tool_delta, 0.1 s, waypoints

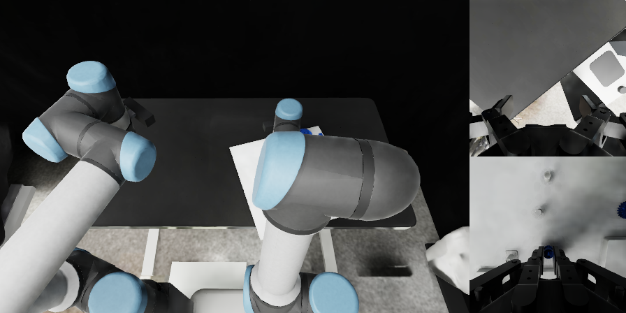R 151 908 562, 0 100 0, 96 0 28, 12. L -284 654 407, -2 100 -4, 75 -1 -66, 85. Camera 942, -1 84 54, 100 1 0

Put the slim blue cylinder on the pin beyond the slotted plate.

R502501482500500500488 L500500500
